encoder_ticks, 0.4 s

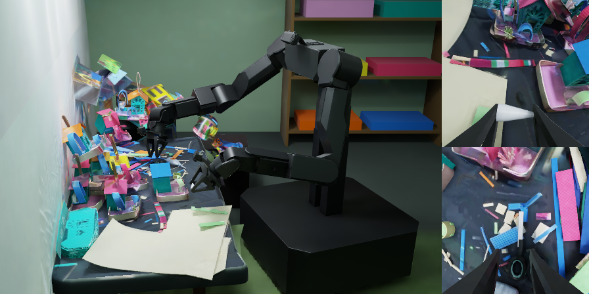R joints -47 26 35 -48 -49 30 64, 586 -243 62, 26 36 -90, 56 -81 -16, 35. L joints 19 -17 -17 87 34 7 -49, 539 176 92, 73 -30 -62, -19 -95 23, 39. Camera 990 1686 810, -32 -88 -34, -94 34 0
1514,2344,2450,1506,1488,2392,2775,35,2264,1855,1856,3042,2435,2123,1489,39

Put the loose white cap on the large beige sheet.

1513,2350,2453,1509,1496,2387,2772,36,2366,1917,1896,2925,2302,2390,1368,19
